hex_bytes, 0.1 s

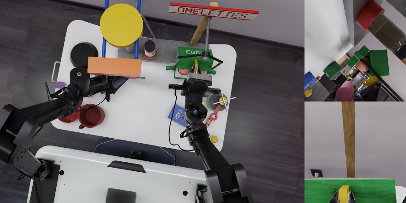R 144 819 156, 10 19 98, 99 1 -10, 8. L -103 897 138, 86 41 32, 7 -70 71, 15. Camera 999, 0 100 5, 100 0 0

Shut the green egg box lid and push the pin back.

7768047BB80376A804F5D800800800800800800FFF
